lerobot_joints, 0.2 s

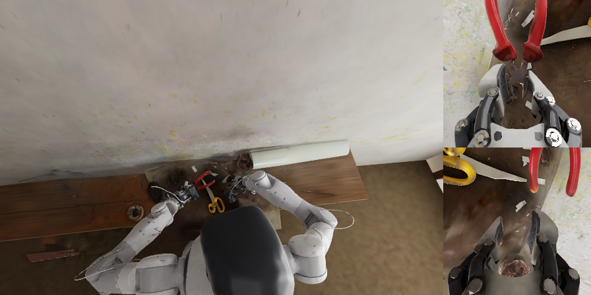R joints -65 -50 35 -99 -115 -45 -1, 391 -15 147, 24 70 -68, 70 36 62, 35. L joints 89 -33 -44 -107 89 -7 -10, 384 192 147, 62 -50 -60, -78 -32 -54, 26. Camera 66 23 1395, 40 -3 -91, -11 -99 -2
{"right_j1.pos": -65.4, "right_j2.pos": -49.5, "right_j3.pos": 35.5, "right_j4.pos": -99.3, "right_j5.pos": -115.4, "right_j6.pos": -45.0, "right_j7.pos": -1.0, "right_grip.pos": 28, "left_j1.pos": 89.0, "left_j2.pos": -33.5, "left_j3.pos": -43.8, "left_j4.pos": -106.7, "left_j5.pos": 89.0, "left_j6.pos": -6.7, "left_j7.pos": -10.2, "left_grip.pos": 21}

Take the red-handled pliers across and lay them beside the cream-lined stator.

{"right_j1.pos": -55.8, "right_j2.pos": -50.0, "right_j3.pos": 27.7, "right_j4.pos": -96.4, "right_j5.pos": -116.3, "right_j6.pos": -48.8, "right_j7.pos": 0.4, "right_grip.pos": 29, "left_j1.pos": 92.6, "left_j2.pos": -28.7, "left_j3.pos": -46.8, "left_j4.pos": -107.7, "left_j5.pos": 83.4, "left_j6.pos": -3.6, "left_j7.pos": -8.1, "left_grip.pos": 0}
